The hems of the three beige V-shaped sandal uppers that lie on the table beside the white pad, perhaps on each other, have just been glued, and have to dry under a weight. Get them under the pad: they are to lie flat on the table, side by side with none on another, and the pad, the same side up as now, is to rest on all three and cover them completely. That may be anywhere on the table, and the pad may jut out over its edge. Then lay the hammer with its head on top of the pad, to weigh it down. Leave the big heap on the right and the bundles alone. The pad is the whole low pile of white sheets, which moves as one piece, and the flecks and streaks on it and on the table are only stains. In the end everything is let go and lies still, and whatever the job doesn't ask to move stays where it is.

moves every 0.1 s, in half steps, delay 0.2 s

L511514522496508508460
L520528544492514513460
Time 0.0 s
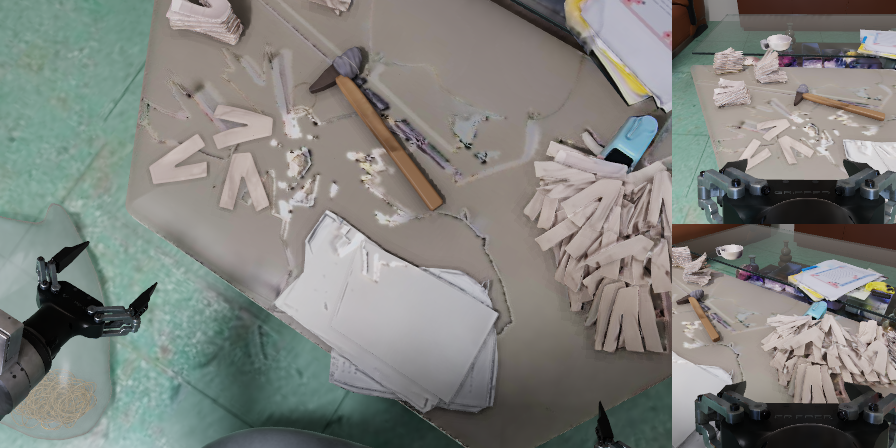C574 R592765271502559581600497500104e544725132 L431764314543558569585500447104e403727172

L527530559492518515466
L529532558490518516486e375482616
L527534559490518516500e332420638
L527542550489520518500
L523546545488520521500
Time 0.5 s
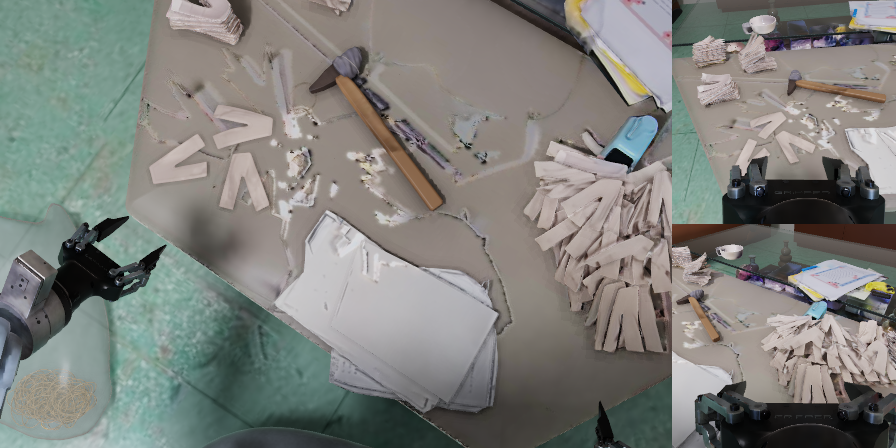C574 R592765271502559581600497500104e544725132 L435770325543566561579505439062e386729189

L525540551489518518500e419414667
L522538554489518518500
L520540555489518518500
L519536559491518518500e491436654
L520534561492518520500e506446643
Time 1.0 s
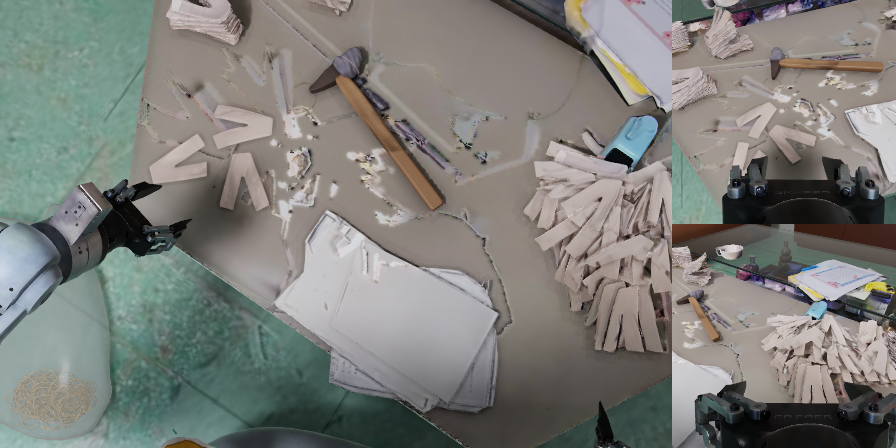C574 R592765271502559581600497500104e544725132 L443780339541579545565509425062e360707231

L516532564492518520500
L523532566492518520500
L521534573490520522500e546450645
L520538582489522525500e560440655
L518540589488524527500e577440660
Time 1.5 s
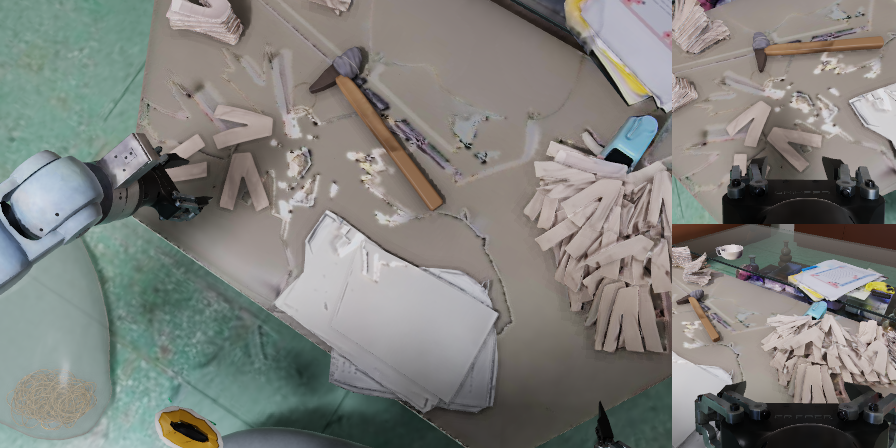C574 R592765271502559581600497500104e544725132 L450788350537586534553510416062e362697262

L513538599489526531500e591442658
L508534604491526532500e599452645
L505526601495522529500e599466619
L510526583492516521500
L513532565491514518500
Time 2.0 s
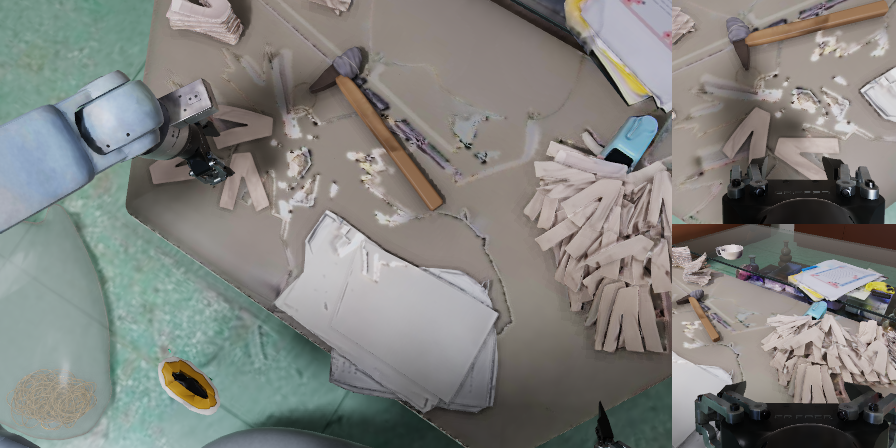C574 R592765271502559581600497500104e544725132 L457797363528594519536508407062e376690289

L514534565491516518500
L514534563492516520500
L503520543496508514500
L500522534497508511500
L497530530494510513500e581498531
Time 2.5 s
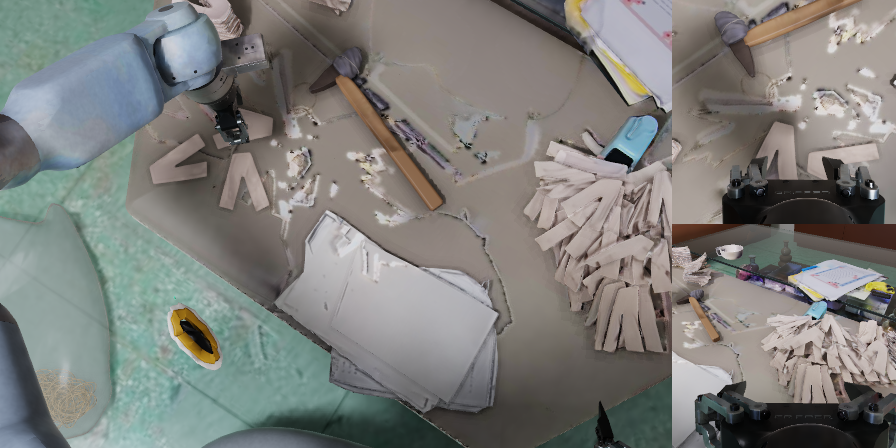C574 R592765271502559581600497500104e544725132 L462805379514599507518505402062e401689308

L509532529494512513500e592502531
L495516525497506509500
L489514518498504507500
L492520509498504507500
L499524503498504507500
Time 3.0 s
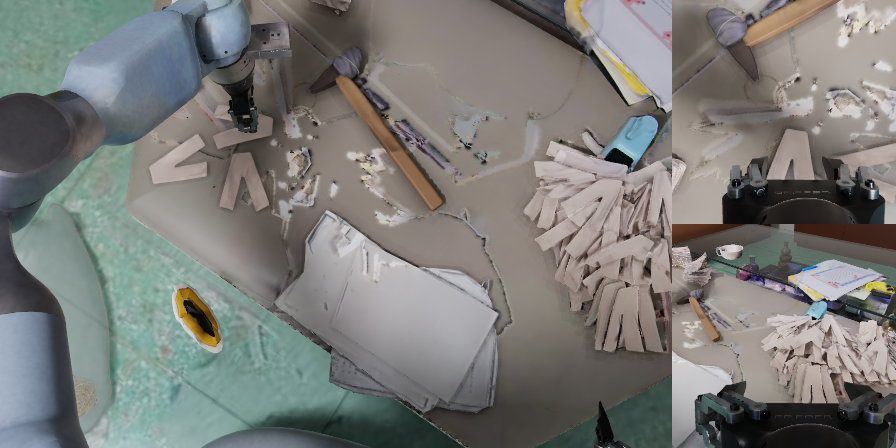C574 R592765271502559581600497500104e544725132 L465810385506600502510502400062e418690315

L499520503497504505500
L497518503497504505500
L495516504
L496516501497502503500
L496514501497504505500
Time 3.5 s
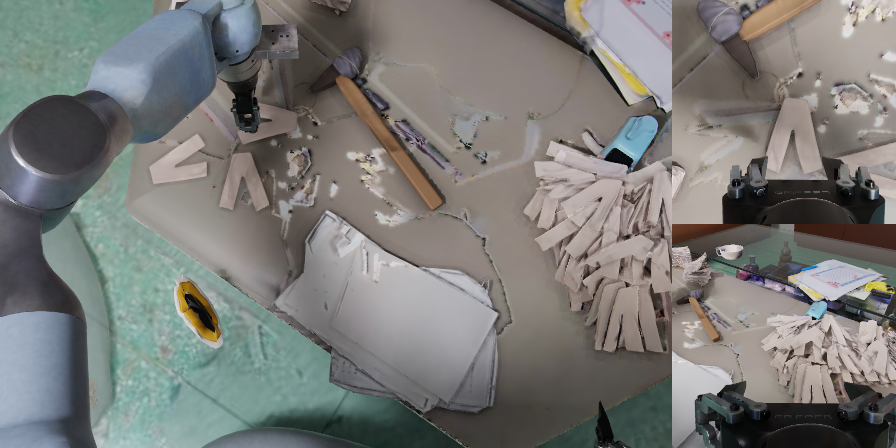C574 R592765271502559581600497500104e544725132 L465815387502600500506500400062e426693316

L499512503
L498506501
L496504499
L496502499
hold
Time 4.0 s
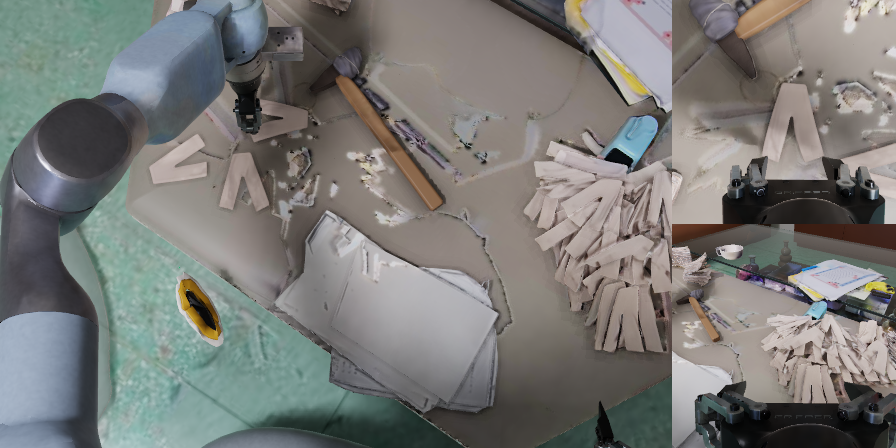C574 R592765271502559581600497500104e544725132 L465817388499600499504499400062e430695316

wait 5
L520502502500500494500
L541502504500500487500
L535500504499500490500
L531500505501500491500
L531500505501500491500
L533502504501500489500
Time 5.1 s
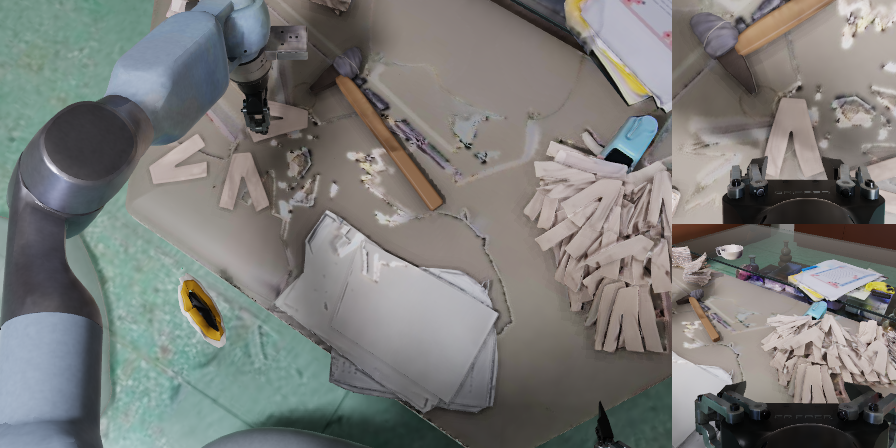C574 R592765271502559581600497500104e544725132 L469818388505600499503499400062e432697316

L524500503500500494500
L516504503500500494500
L518506503500500494500
L515508501500498494500
L517506501500498494500
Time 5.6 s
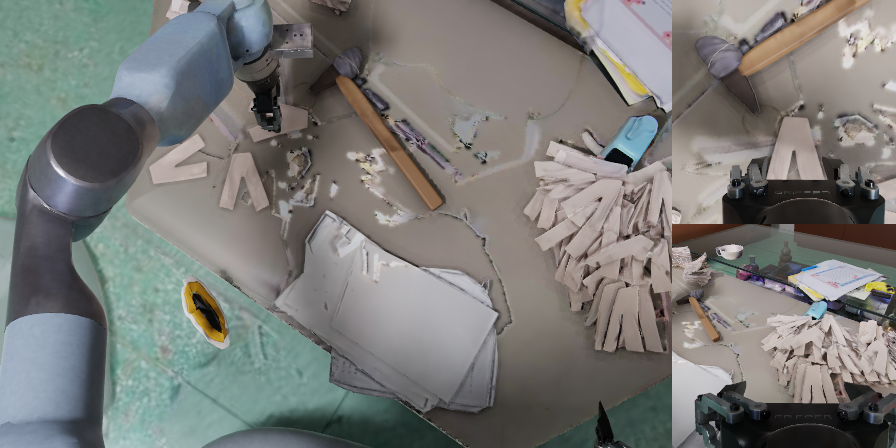C574 R592765271502559581600497500104e544725132 L475819389511599500502499400062e433698315

L515504501500500494500
L516504503500500494500
L513504502
L509502501
L506500500
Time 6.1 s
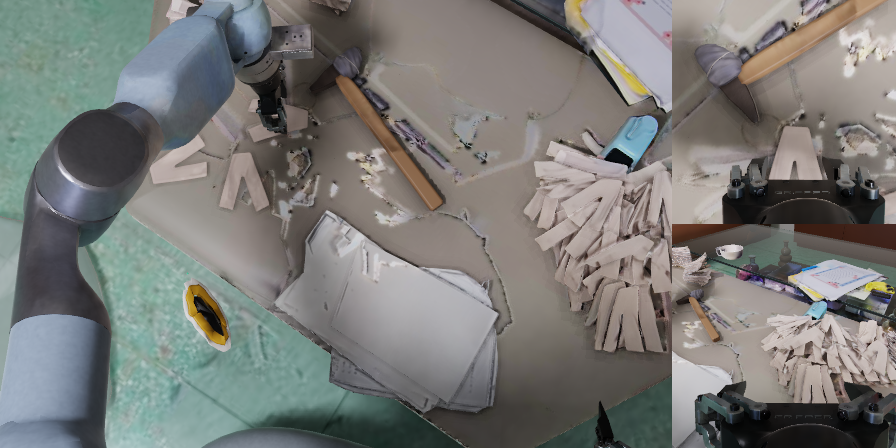C574 R592765271502559581600497500104e544725132 L477820389515599499502499400062e434701315

L504498501
L504498501
L504498501
L504498501
L506498498
L506498498
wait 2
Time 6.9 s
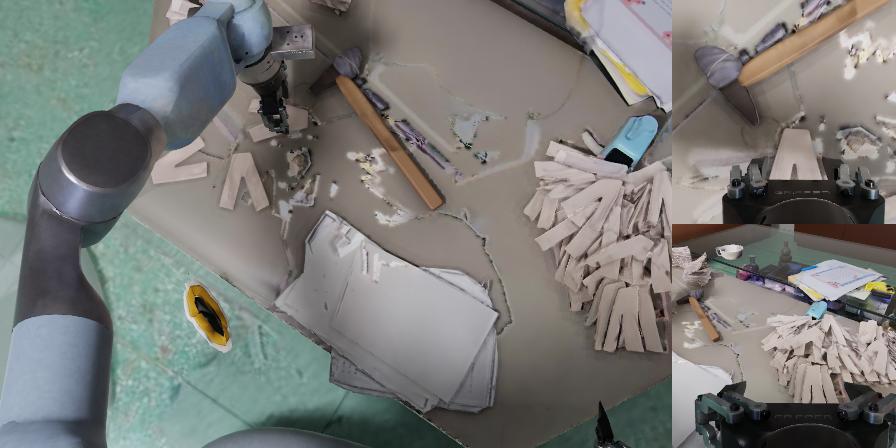C574 R592765271502559581600497500104e544725132 L478821389515599499503499400062e435701315

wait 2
L501504502
L501510502501502497500
L501510502
L499512498
L502512499
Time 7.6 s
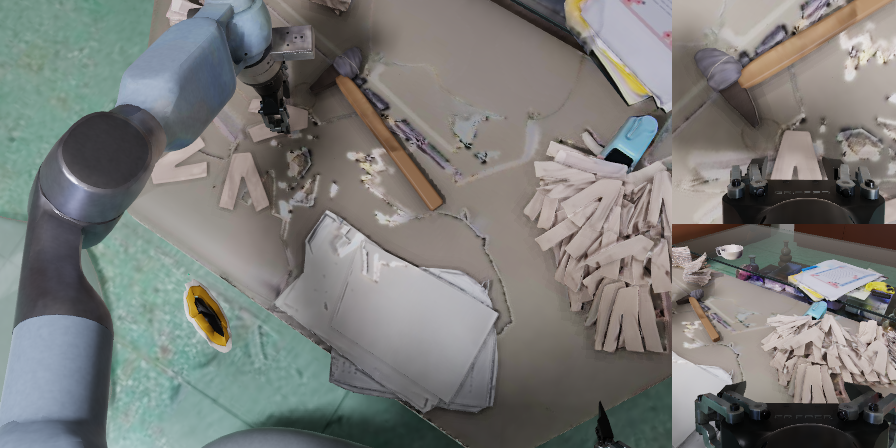C574 R592765271502559581600497500104e544725132 L478821389517599500502499400062e435702315

L503510497
L501508497
L499506498
L501508497
L501508497
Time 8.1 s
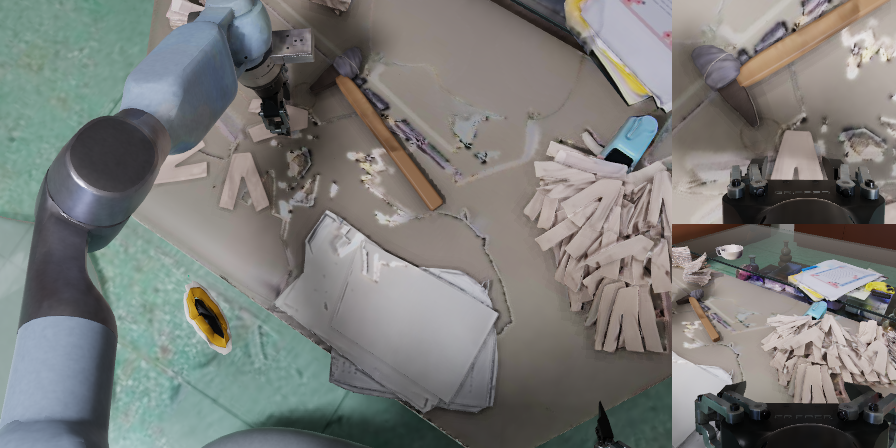C574 R592765271502559581600497500104e544725132 L479823389517599500502500400062e436703314

L500500500
L500500500
hold
hold
L499500498500500500493
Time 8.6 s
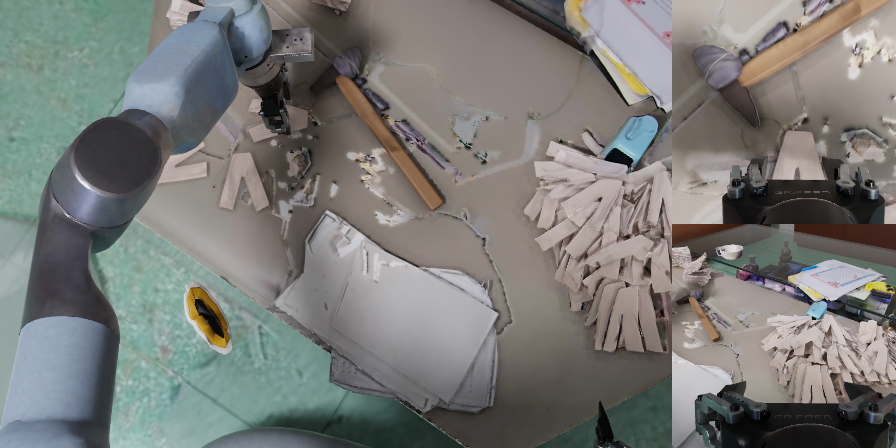C574 R592765271502559581600497500104e544725132 L479823390517599500502500400062e437704314

L499498496500500500493
L499498498500500500477
L501498502500500500481
L501500502500500500487
L500500500500500500490
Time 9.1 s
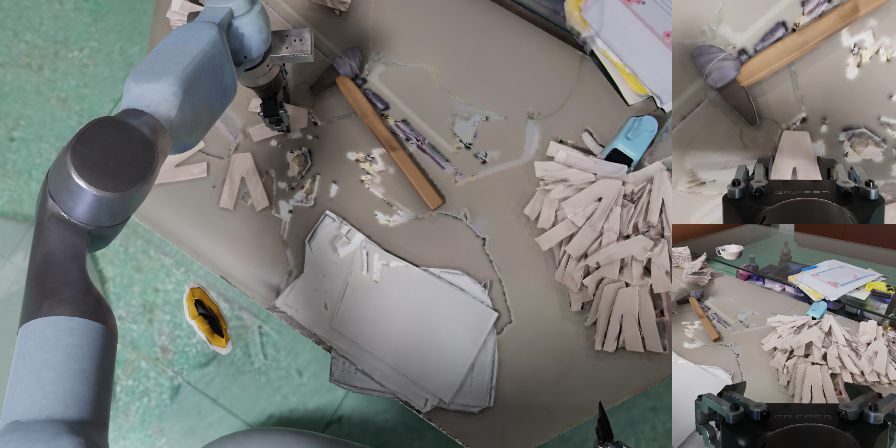C574 R592765271502559581600497500104e544725132 L479823389517599500502499400049e436703314

L499500498500500500490
L501502497500500500490
L500482500
L501464502
L502468506
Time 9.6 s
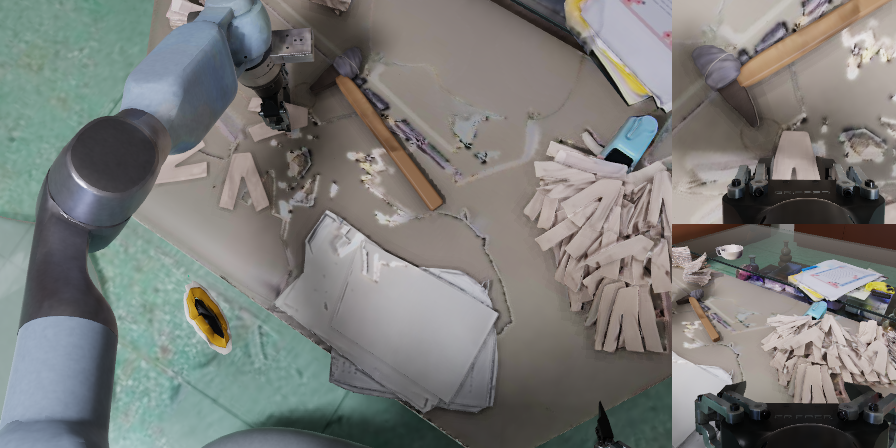C574 R592765271502559581600497500104e544725132 L479823389517599500502499400048e436703314

L505486503
hold
hold
hold
hold
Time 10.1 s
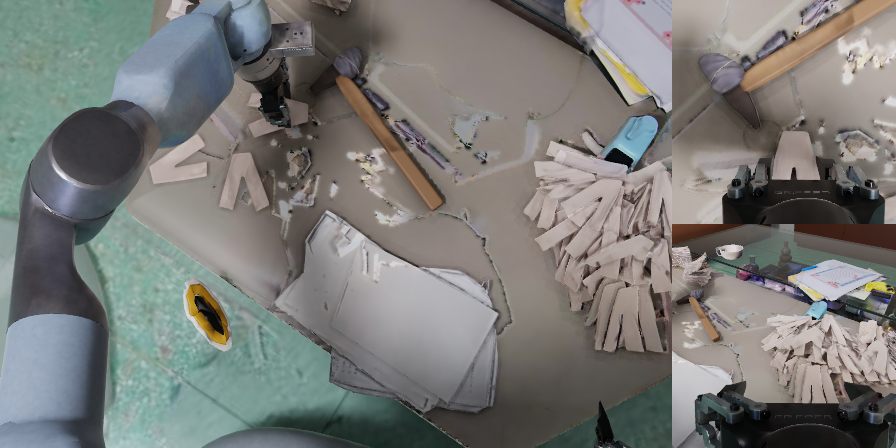C574 R592765271502559581600497500104e544725132 L479819389517599500502499400048e432699315

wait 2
L475500493500496500490
L450500487500490500490
L438502482500488500490
L454500481499490498490
L474500483499494498490
L477502488500494500490
L480504490500494500490
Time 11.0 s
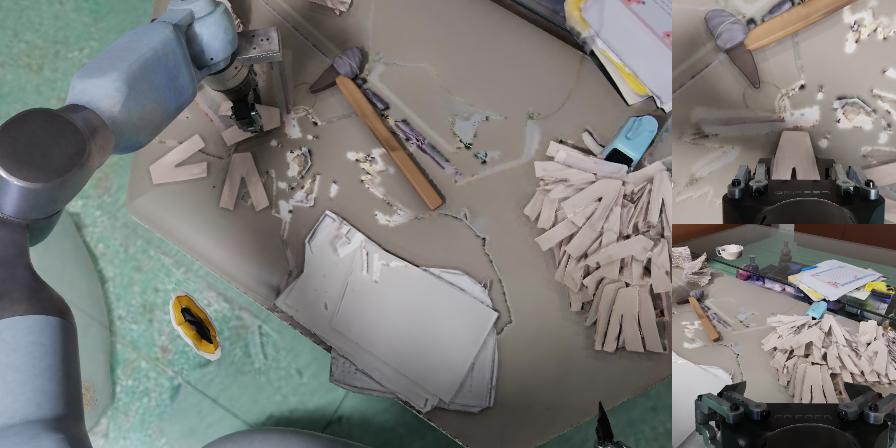C574 R592765271502559581600497500104e544725132 L467819387517599502511500401048e420697314

L480506492
L483506493497496499490
L489506493
L492510494
L496514495
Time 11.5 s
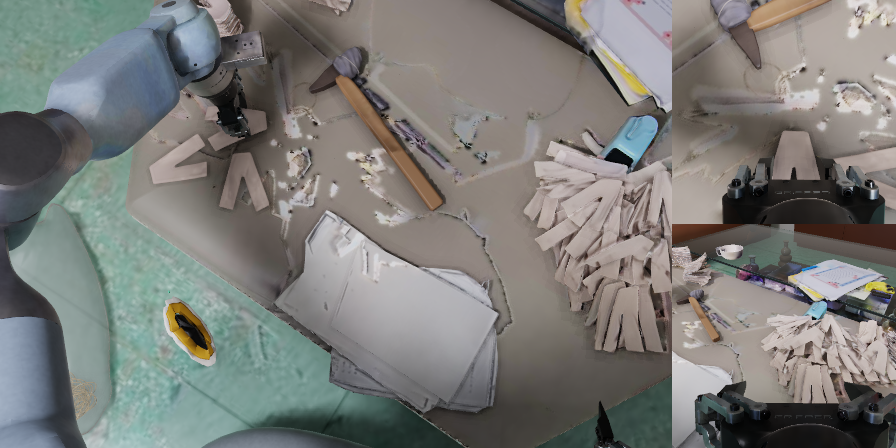C574 R592765271502559581600497500104e544725132 L462819385517599502515500401048e415696312

L499516496
L501516497
L501514497
L499508498
L500504500
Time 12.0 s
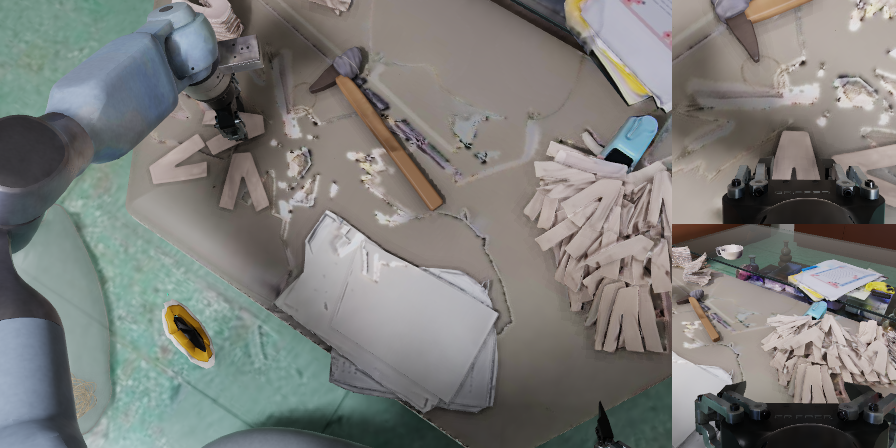C574 R592765271502559581600497500104e544725132 L461822385517599502515499401048e416698312

hold
L501502497
L503502495
L503502495
hold
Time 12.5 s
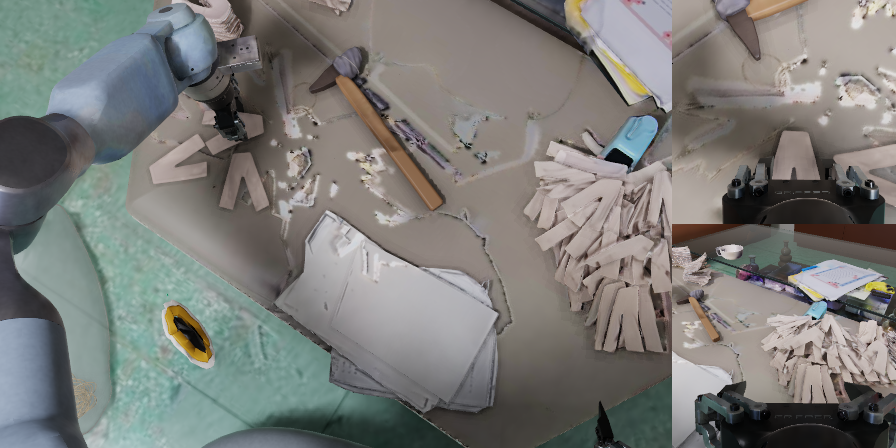C574 R592765271502559581600497500104e544725132 L460823385517599502515500401048e416698312

hold
hold
R484508522500496500460 L506502498
R470518545498494501460 L508502498
R459520557498492501460e560514517 L508502498500500500514
R459520557500492500477e566510517 L506502498500500500510
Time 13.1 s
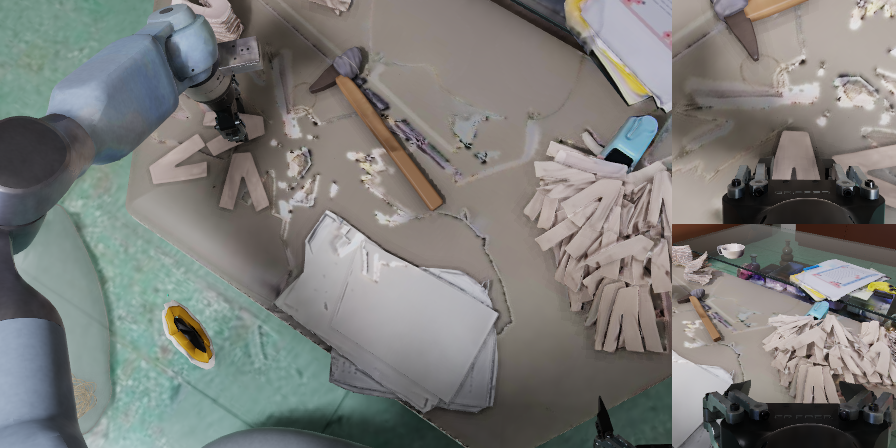C574 R591766272501559581600496501095e545725133 L461823385517599502515499401048e416698312

R458524553498490501489 L503482497500500500507
R459522555498490501500 L501462497
R461520556500492500500 L508448480496490489479
R461520555500492500500 L518448457491482478479
R477514533e543508522 L512470465493488483485
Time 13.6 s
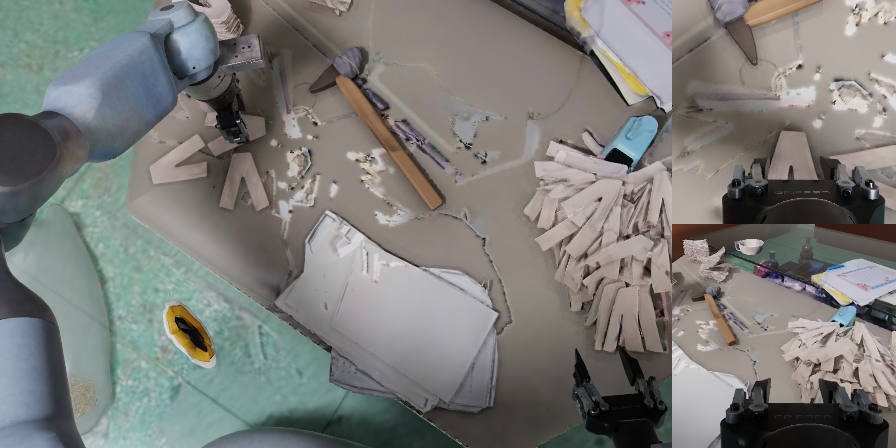C574 R582771286496560580600496508053e558731139 L461820384517599502516499401057e414696312

R477512535498494501500e550506524 L518474463493488483495
R468522544498492501500 L524466450491482478500
R459522557498492501500 L515472436488478475500
R461524555498492501500 L520482431487478473500
R461518556500492500500e559514554 L522494426488480475500
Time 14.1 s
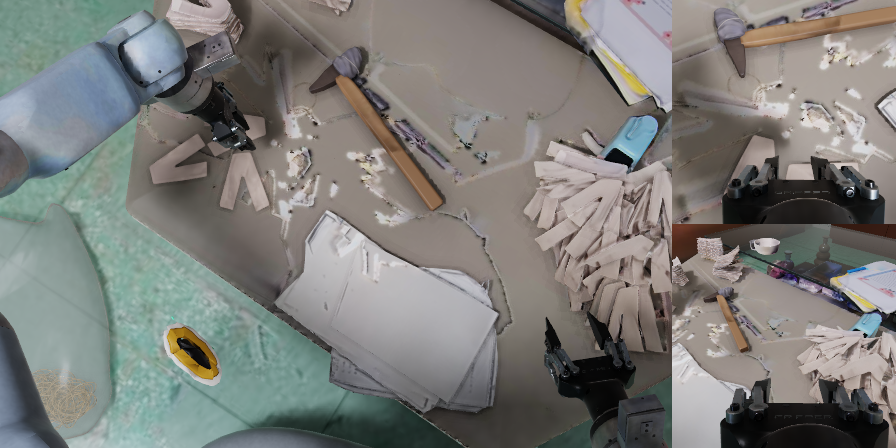C574 R573776299491561579599497514053e569737149 L465810373536593499532487406036e397693305

R463522556498492501500e583498555 L520500424488480475500e447504458
R463524554497490499500 L522504424488480475500e453506458
R463526554497492499500 L516508426488480476500
R463526554497492499500e555502568 L517508423488480476500
R463524554497492499500 L520506424488482476500
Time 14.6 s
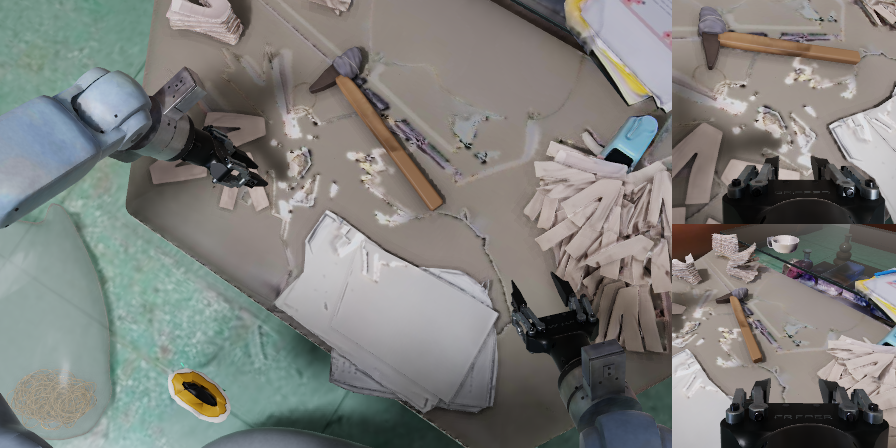C574 R563781313485561578598497521053e583741164 L470808356557582499545468416036e383695294

R463522556497492499500 L520506424488482475500
R463524554498492501500 L519506427488480475500
R467524555499492498500 L514508426488478476500
R463526554498492501500 L515508424488480476500
R461522556498492501500e516506575 L517508423486480477500
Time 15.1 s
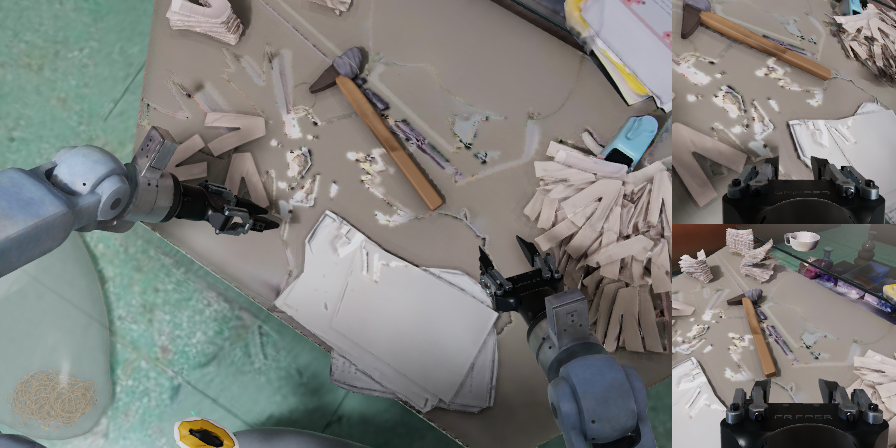C574 R555785325481563576596497527053e592742180 L474809340572569503550452428036e374697284

R465524555497492499500e514504575 L518508425486480477500
R465524555497492499500 L517508423488480476500e483522461
R463524556498492501500 L515508422486480475500e485526461
R463524556498492501500 L517508421486480475500
R466524557499492498500e505496574 L516508426488480475500
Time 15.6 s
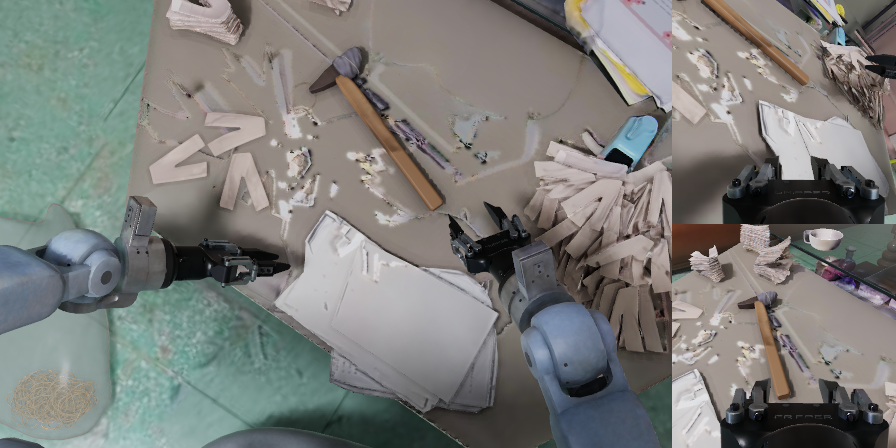C574 R544791340475564573594498535053e593745199 L479810322585551514550433445036e369701275

R466522557499492498500e507490575 L517506423488480475500
R467524555497492499500 L516510419486480477500
R465524555498494501500 L516510419486480477500
R465524555497494499500 L517510421486480475500
R465526555497492499500e492486574 L517510421486480475500
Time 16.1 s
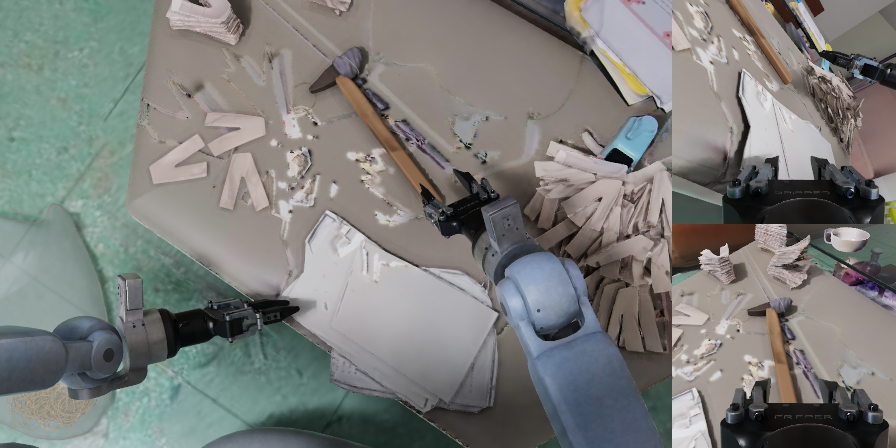C574 R535797354470564570591498541053e592746216 L484811305590533527542418462036e368708268

R466524557497492499500e495480575 L515512422486480477500e510556453
R470526556497492499500 L513510422486480477500e511558444
R465524555498492501500 L513508429488478476500
R469526554497494499500 L514514432488478475500
R469526554497494499500 L515520434486478475500
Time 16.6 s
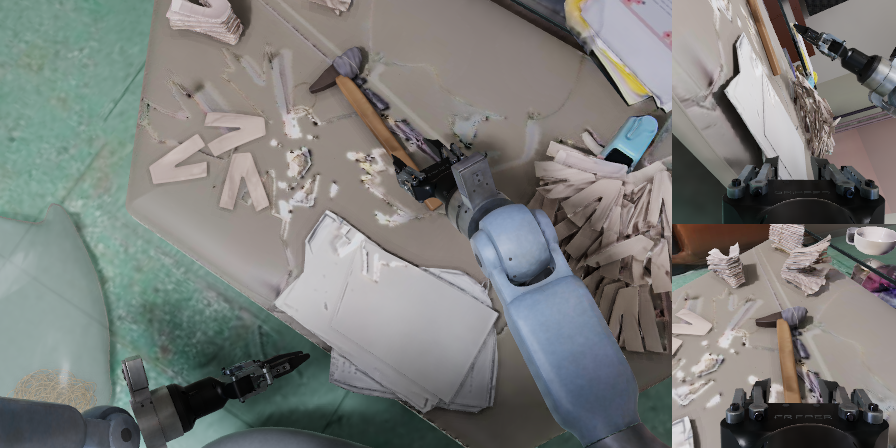C574 R526801366465565567588499547053e588744232 L488811289590518540529407477036e371720259

R481516533e489482545 L506518460492488488500
R488518529499496498500e494478542 L505524475494488487500e520540445
R487522531499494496500 L505526490495484483500e530548436
R481520533 L508534479491484484500
R490512520 L498524488496492493500
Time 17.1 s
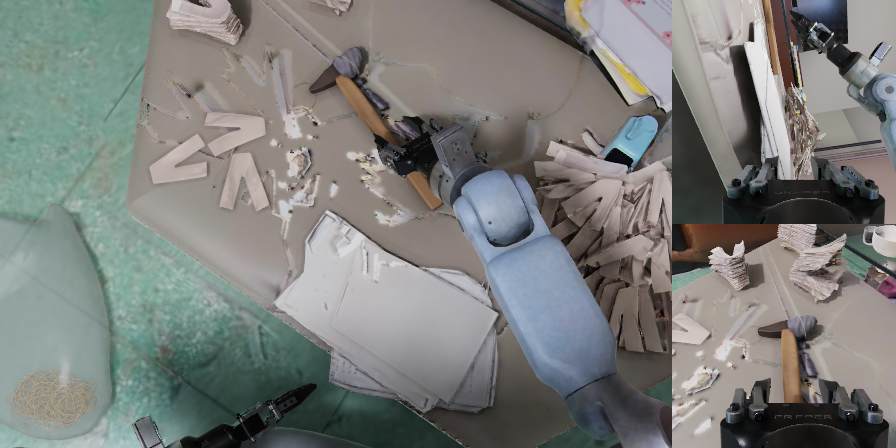C574 R519806377462566565586499552053e583741245 L492814278585506553514402488036e376733248

R494514514498498501500 L499522498498494494500
R492514513e496484527 L501522504498492492500
R492512515499498498500e496482527 L504522499496494493500
R495512512 L499518498496496495500
R495510510 L500516500499494496500e515514474
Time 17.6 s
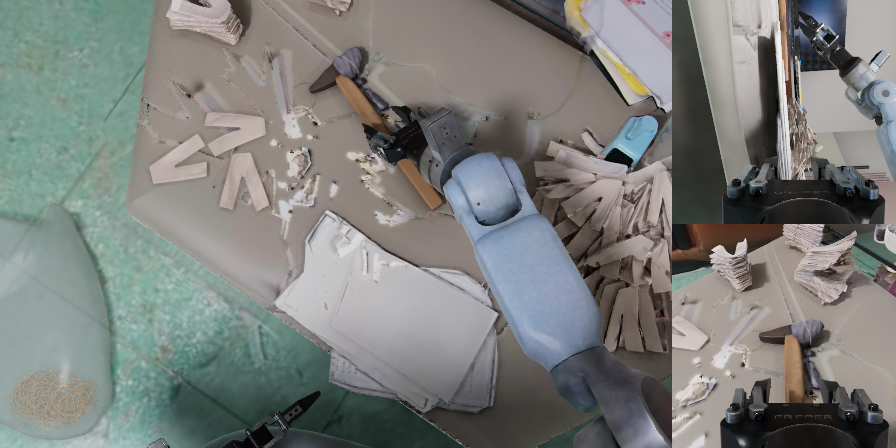C574 R514809383459566563584500554053e578738253 L494819276580500560505400494036e384741239

R492510509500498500500 L502514499499494496500e516516472
R495510510 L502514499499496496500
R495508510e498486520 L500514500499496496500
R496506508e501484516 L501510502
R501504504 L499506498
